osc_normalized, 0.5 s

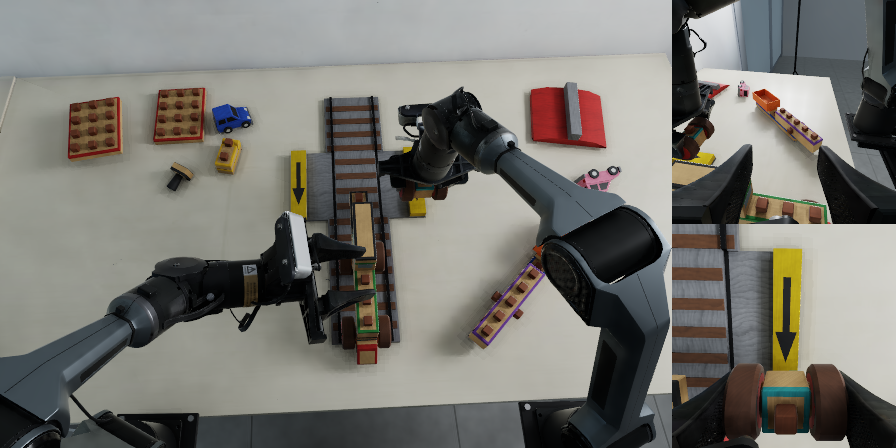R 409 -124 81, 16 1 -99, 3 -100 -1, 75. L 200 -1 208, 15 -96 -25, -99 -15 0, 55. Camera -25 34 827, 43 -1 -90, -3 -100 0

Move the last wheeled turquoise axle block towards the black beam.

[0.001, 0.001, -0.102, -0.002, -0.003, 0.000, 0.31, 0.000, 0.000, 0.000, 0.000, 0.000, 0.000, -0.12]
